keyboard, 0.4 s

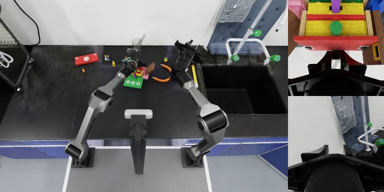R 262 637 663, 49 13 86, 81 31 -50, 34. L -38 930 810, 14 63 76, -98 0 18, 16. Camera 1038, 2 87 50, 100 -2 0

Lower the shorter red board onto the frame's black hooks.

L> d2 r3 w4 x16
